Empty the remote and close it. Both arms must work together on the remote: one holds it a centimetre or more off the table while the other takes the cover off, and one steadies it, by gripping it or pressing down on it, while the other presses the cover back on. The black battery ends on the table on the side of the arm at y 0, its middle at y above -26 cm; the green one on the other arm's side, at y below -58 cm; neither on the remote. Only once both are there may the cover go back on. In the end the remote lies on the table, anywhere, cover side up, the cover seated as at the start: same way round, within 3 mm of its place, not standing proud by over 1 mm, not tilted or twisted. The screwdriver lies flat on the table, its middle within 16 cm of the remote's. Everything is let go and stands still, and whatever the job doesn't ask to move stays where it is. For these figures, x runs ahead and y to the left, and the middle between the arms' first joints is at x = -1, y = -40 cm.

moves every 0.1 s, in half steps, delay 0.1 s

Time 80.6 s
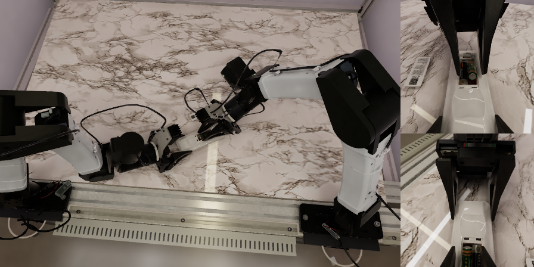C565 R502671326426556461454501589026 L492677321584538538542498409051

hold
hold
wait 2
R502502500500500498487
R502502500500500498487
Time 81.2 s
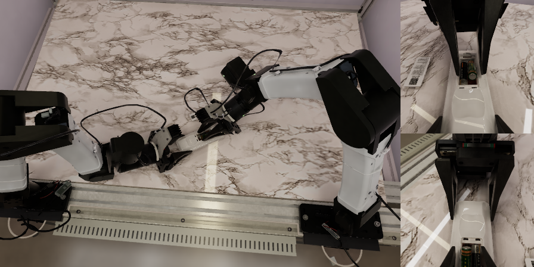C565 R502671326426556461454501589022 L492677321584538538542498409051

R502502500500500498491
hold
hold
hold
R500502502502500498487
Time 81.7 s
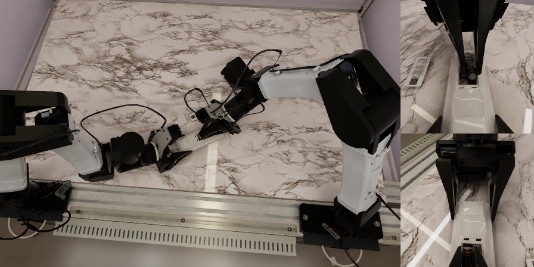C565 R502671325426555461454502589014 L492677321584538538542498409051

R500502500500500498487
R500502502502500500492
R500502504502500500492
R500502504502500500492
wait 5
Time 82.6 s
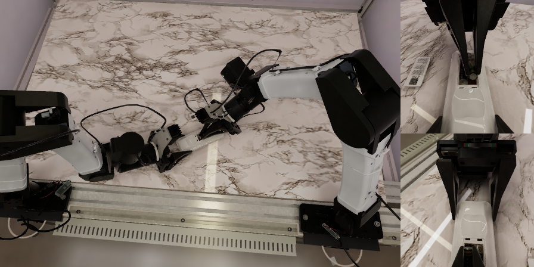C565 R502671325427556460454503589009 L492677321584538538542498409051

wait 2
R496498500 L490524495499502510490
R494496499 L481540494495502516490
R492494499 L475552492494502521490
R490486499 L475550490494502521490
R488478497 L475550490494502521490
R488470499 L475550490494502521490
R490462499 L475550490494502521490
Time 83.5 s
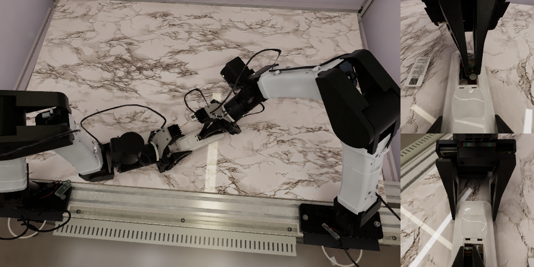C565 R502671325427556460454504589009 L492677321584538538542498409051

R490458499 L475550490494502521490
R492454499505500506492 L475550492494502521490
R494448501503500508492 L475550492494502521490
R494442501503500508492 L475550490494502521490
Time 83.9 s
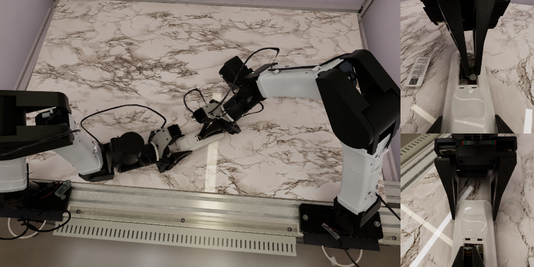C565 R502671325429559461455505589009 L492677321584538538542498409051

R496438502503500510492 L475550490494502521490
R496438500503498510492 L475550490494502521490
R494438499501498512492 L475550490494502521490
R494438499501500514492 L475550490494502521490
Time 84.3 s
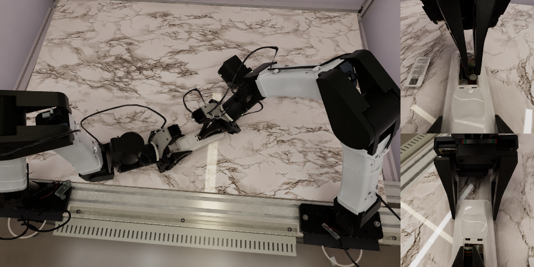C565 R502671325430560461454506589009 L492677321585538538542498409051

R494440499501500514492 L475550490494502521490
R494444499501500514492 L475550492494502521490
R496452496501498512492 L475550490494502521490
R497460494499498512492 L475550490494502521490
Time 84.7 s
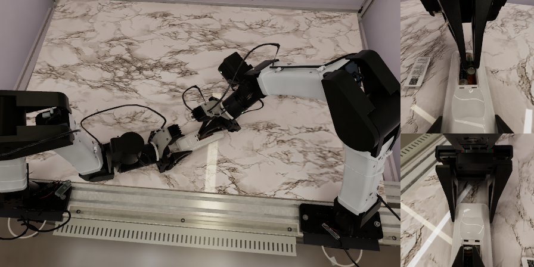C565 R501667326429560462454502589009 L492677321585538538542498409051

R499472494497498508492 L475550490494502521490
R501488492492500505492 L475550490494502521490
R503500494494500501492 L475550490494502521490
R504504496 L475550492494502521490
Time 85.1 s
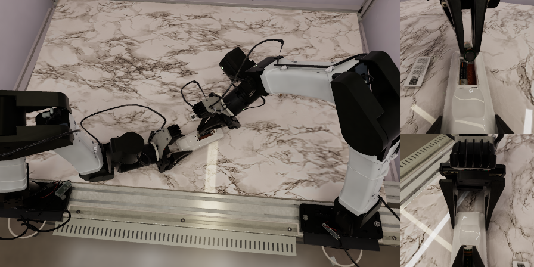C565 R501663326427557462454500589009 L492677321585538538542498409051

R504506496 L475550490494502521490
R504506498 L475550490494502521490
R504506498 L475550490494502521490
R504506498 L475550490494502521490
R502506498 L475550492494502521490
R502506498 L475550492494502521490
R502506498 L475550490494502521490
R502506498 L475550490494502521490
R502506498 L475550490494502521490
R502506498 L475550492494502521490
R502506498 L475550492494502521490
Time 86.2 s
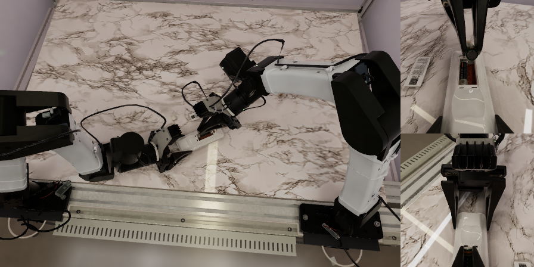C565 R501663325427556461454501589009 L492677321585538538542498409051

R500504500 L475550490494502521490
L475550492494502521490
L475550490494502521490
L475550490494502521490
R526498516 L488526495497502512490
R553496529 L498502498500502502490
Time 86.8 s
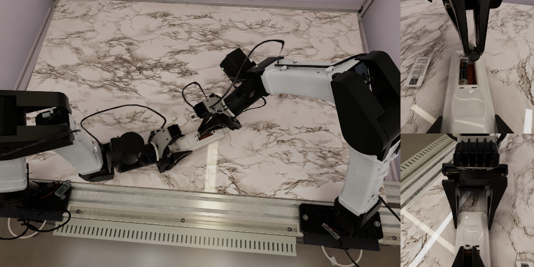C565 R501663325427556461454502589009 L492677321585538538542498409051

R557494531 L500498500500502500490
R565490534
R563486532
R550486524500494504492
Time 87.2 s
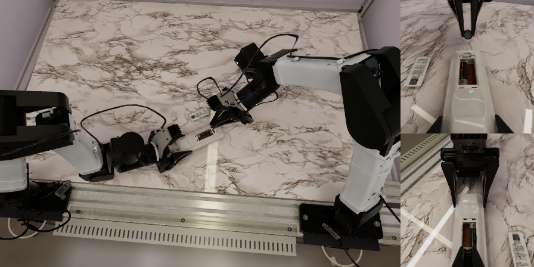C565 R511662331427557464456501590009 L492677321585538538542498409051

R564496518500500496492
R573504507501504488492
R562504502501504486492
R576510499504510478492
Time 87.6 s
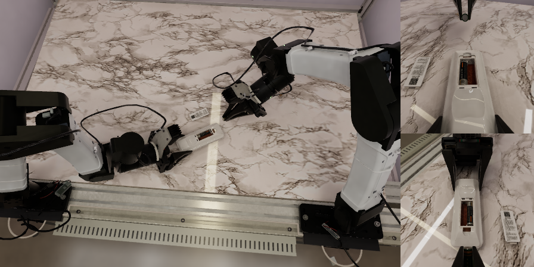C565 R520662335426558466458501591009 L492677321585538538542498409051

R584510492507514471492
R576510491509514471492
R582510497511518469492
R587516502511520467492
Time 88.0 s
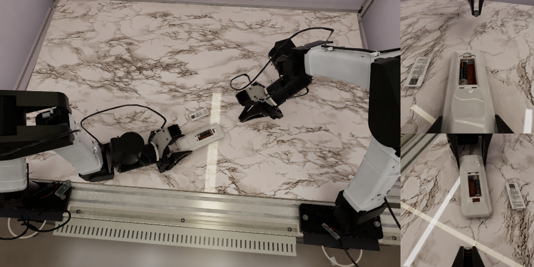C565 R532663334431568474465501594009 L492677321585538538542498409051

R579520503509520469492
R577522505509522467492
R567524506509520469492
R561526505509520469492
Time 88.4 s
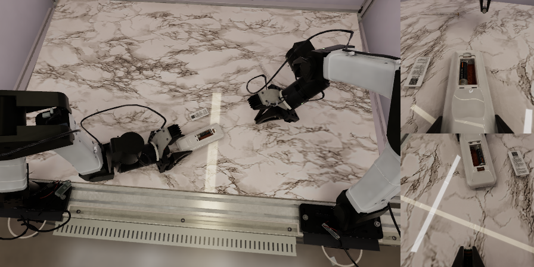C565 R542665333438576481474503596009 L492677321585538538542498409051

R543530508508514477492
R525532510505510484492
R511532509503506490492
R507532507501504494492
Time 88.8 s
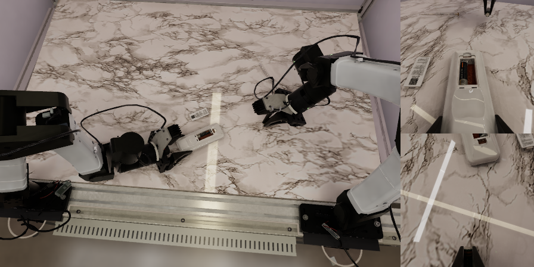C565 R547669333444582487479501598009 L492677321585538538542498409051

R504532504499504494492
R502532504
R502534502497504494492
R502534502
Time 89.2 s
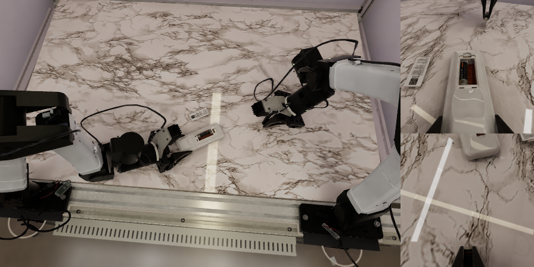C565 R547672334445582489480500598009 L492677321585538538542498409051

R502530500
R502522500
R502516500
R502514500
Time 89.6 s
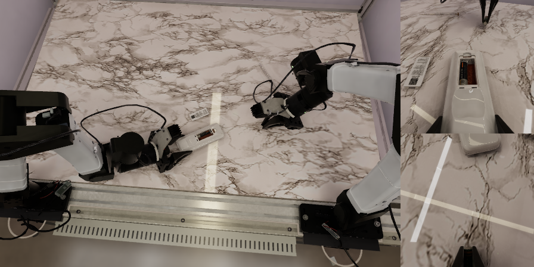C565 R547674334445583489481500598009 L492677321585538538542498409051

R502514498
R502514498
R502512498
R502508498
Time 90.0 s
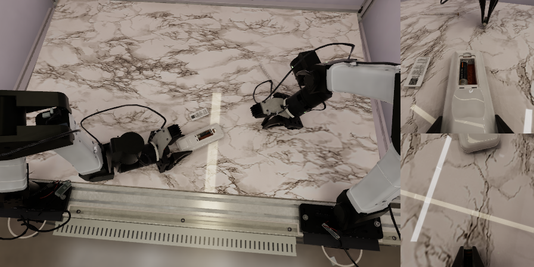C565 R548675334446583489482501598009 L492677321585538538541498409051

R502504500
hold
hold
hold
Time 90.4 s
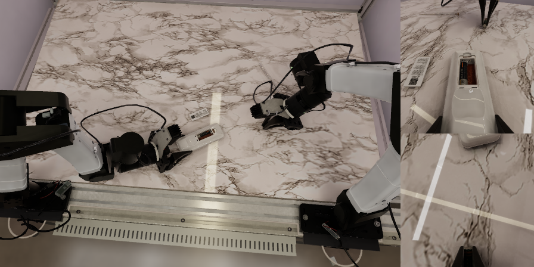C565 R548675334446584489482502598009 L492677321585538538541498409051

hold
R500500498500498502528
R498500498500498502528
R498500498500498502524
R498500498
hold
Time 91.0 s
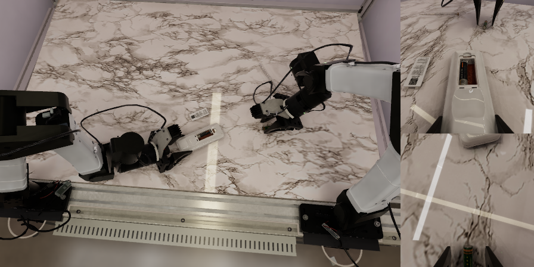C565 R548676334446584489482502598035 L492677321585538538541498409051

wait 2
R498490500
R498482500
R498458500
R498434502
R468430505503494508500
R437430512507488515500
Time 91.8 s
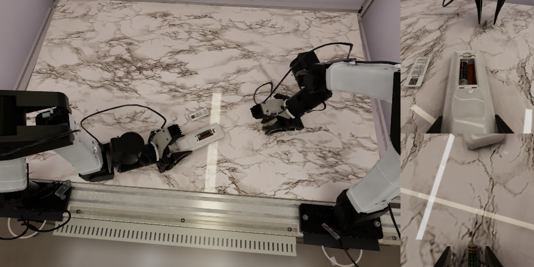C565 R548672333447584487482503598035 L492677321585538538541498409051

R411444510506482522500
R400456507502480524500
R399462511498484526500
R399466515498486526500
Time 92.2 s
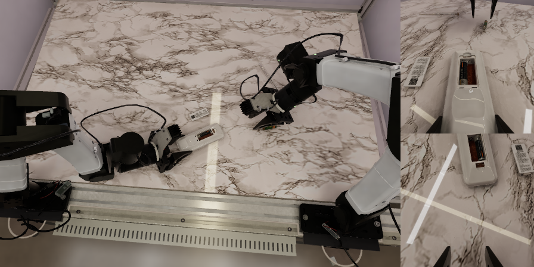C565 R535667334442579482470499595035 L492677321585538538541498409051

R397466513499484528500
R393464516501484530500
R395464515501484530500
R404472507502490524500
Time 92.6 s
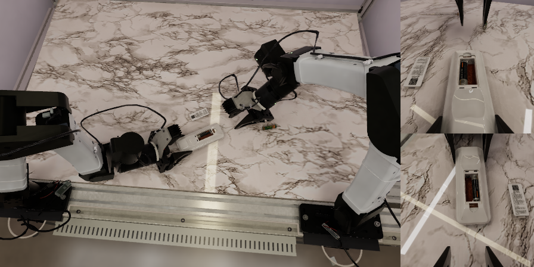C565 R521666334436573475460497592035 L492677321585538538541498409051

R416478504502496518500
R430482500501502512500
R451482508501504510500
R459486510501506508500
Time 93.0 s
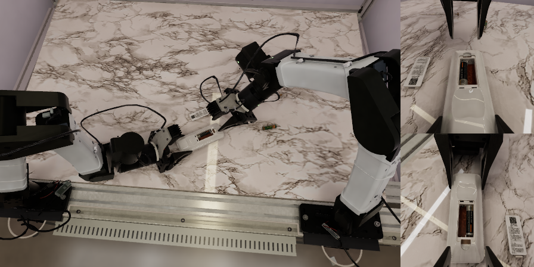C565 R511666331434570472457495590035 L492677321585538538541498409051

R463488509501506508500
R463490507501504506500
R466494503501504506500
R470496501
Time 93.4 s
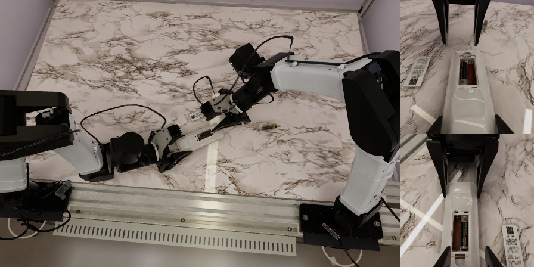C565 R508667331433569473457494590035 L492677321585538538541498409051

R472494504502504504500
R474496502
R478500500
R484500501
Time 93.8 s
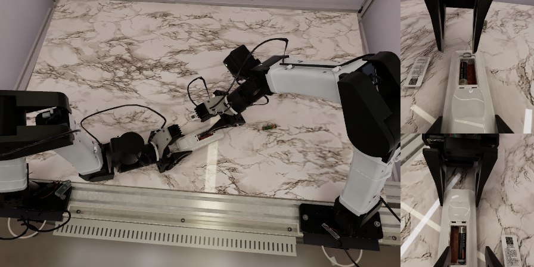C565 R504667330432568473457493590035 L492677321585538538541498409051

R490500505
R495500507
R495500507
R497500506
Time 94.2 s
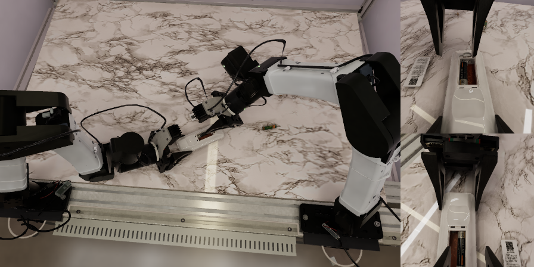C565 R503667330432568474458493590035 L492677321585538538541498409051

R496500504
R496500504
R498500504
hold
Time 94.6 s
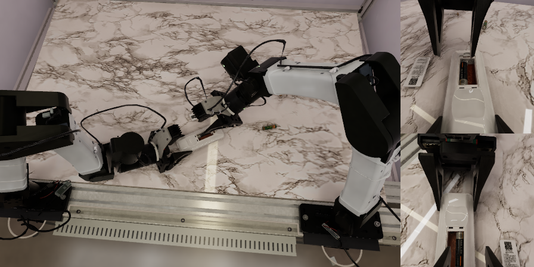C565 R503667331431568474459493591035 L492677321585538538541498409051

hold
hold
hold
R494510499498498498500
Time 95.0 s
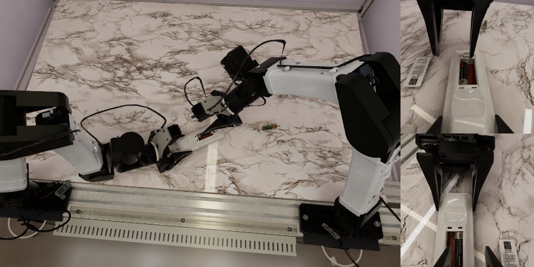C565 R503667331431568475459493591035 L492677321585538538541498409051

R488520495496496498500
R488518495
R488514499498496498500
R486504505500498500500
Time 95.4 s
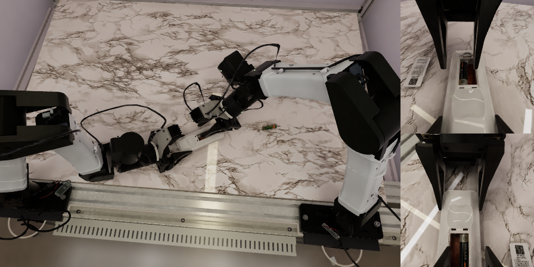C565 R503671329433569471458497591035 L492677321585538538541498409051

R489504507
R491508507
R493512507500500498500
R495510507
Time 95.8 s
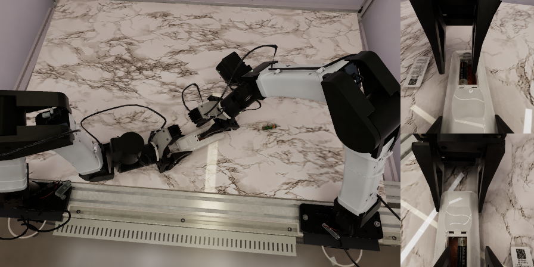C565 R502673330433569471458497591035 L492677321585538537541498409051

R494510505496498498500
R496512502
R498512502496498496500
R500508500
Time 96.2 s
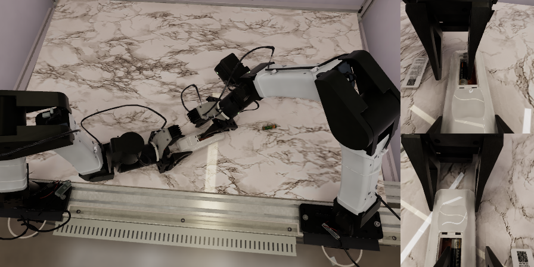C565 R501674330433568470458498591035 L492677320585538537540498409051

R502508500
R502506502
R502506502
R502506502
R502506502
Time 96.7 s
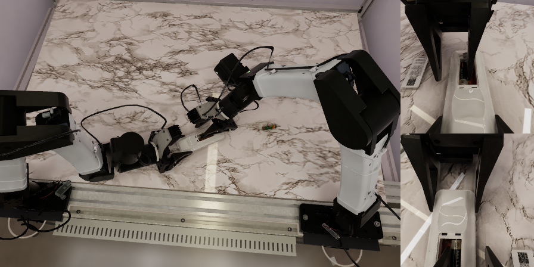C565 R501674330434568470457499591035 L492677320585538537540498409051

R502506502
R502506502
R502506502
R502504502
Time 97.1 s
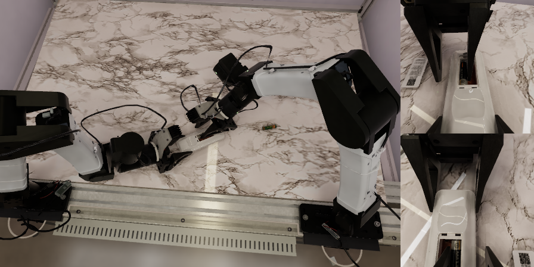C565 R501674330434568469457501590035 L492677320585538537540498408051

R502504502
R502504500502500500492
R504504498502500498492
R504504500502500500479
R500504502504500502483
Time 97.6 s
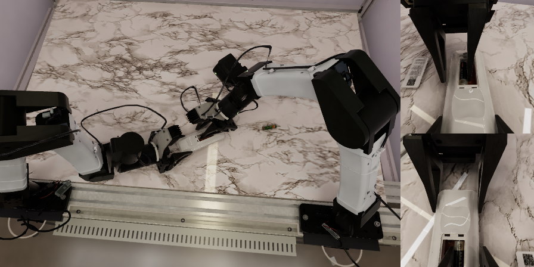C565 R501675329435569467457502590026 L492677320585538537540499408051

R500502504504500502487
R498502504504500502488
R500504504504500502488
R500504504
R498502504
R498502504
R498502504
R498502504
R498502504
R498502504
R498502504
R500500502498500498490 L498498502502498502490
R502496500490500495490
R504496498481500492490
R504496496473500486490 L498500502506498503490
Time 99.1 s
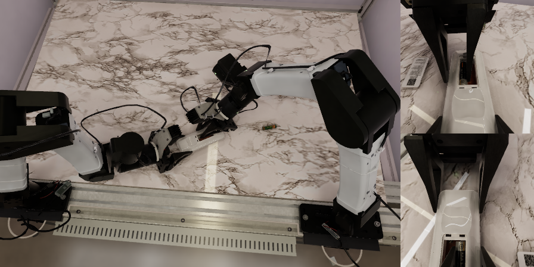C565 R501674329436569466456504590025 L492677321585538538541498409051

R507494489465502485490 L498500500508500503490
R509494485456504482490 L500500498510502505490
R512494479450506478490 L502500496511504507490
R514492475444508475490 L502500496513506507490
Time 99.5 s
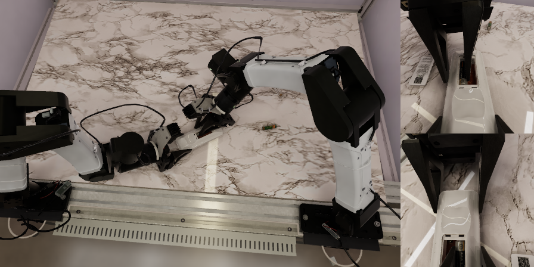C565 R500674331440569460454512588025 L491677322583538540545497411051

R517492470439508473490 L503500494515508509490
R519492466435510472490 L503500492517510509490
R519494464446510477490 L503500492517510509490
R519496464456510480490 L503500492517510509490
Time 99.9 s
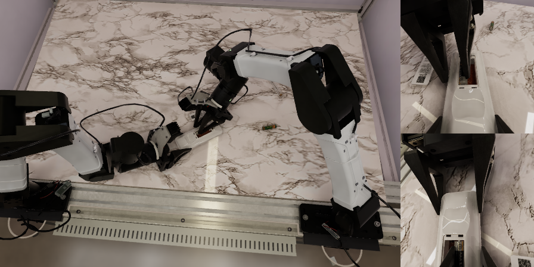C565 R499674332445565447456531584027 L491677322583538541546497411051

R519498464466510483490 L503500492517510509490
R519498464469508485490 L503500492517510509490
R519498466469508485490 L505500491517510509490
R519498466469508485490 L503500492517510509490
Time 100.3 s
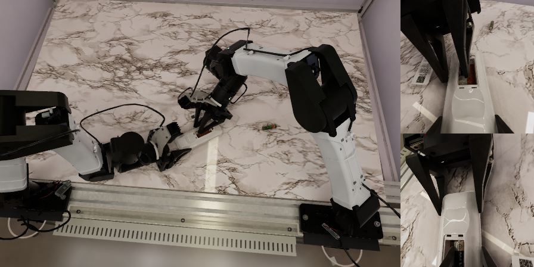C565 R499674332445564447456532584027 L491677322583538541545498411051

R519498466471508485490 L503498492515508507490
R519498466471508485490 L503498492515508507490
R517498466472506484490 L503498492513508507490
R517498468475506486490 L503498494512506505490
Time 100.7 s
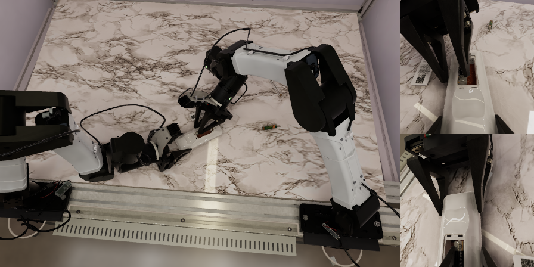C565 R500673332445563445457535583027 L491677322583538541544499410051

R517498468477506486490 L504498496512506505490
R517498470479506486490 L502498496512506505490
R517498470479504486490 L502498496512506505490
R518500472481504488490 L502498498510506505490
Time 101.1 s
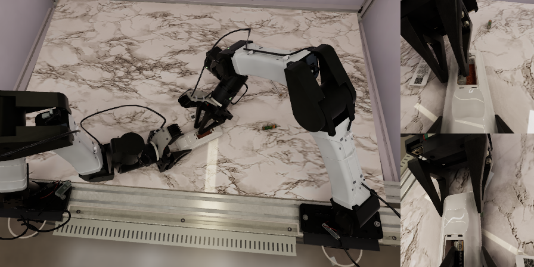C565 R500673331445562444459538583027 L491677322583538541543501410051

R516500476483502487490 L502500498509504505490
R516502478485502489490 L500500500506502503490
R513502483489500491490 L498500504506500503490
R511502485493498493490 L497500506506498503490
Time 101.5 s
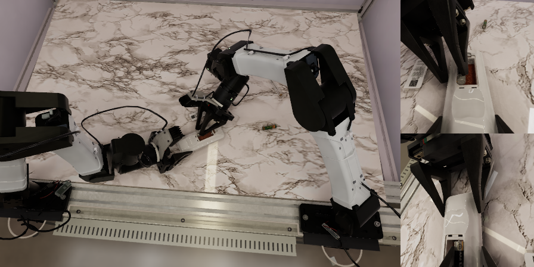C565 R501673330445560442462544581027 L492677320584538538540502409051

R507504489 L495500509506496503490
R505504493 L493500513506494501490
R502504498504496502490 L491500515504494502490
R498506504510494503490 L488500521502490502490
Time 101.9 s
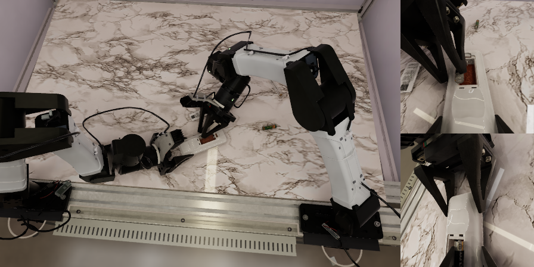C565 R503672327447557438466553578014 L494677317587537533533506406051

R493510513517492507500 L485504529498482500490
R488512521521492510500 L483504536496478500490
R486512523523492512500 L481504538496476498490
R486512525525492512500 L479504538496474498490
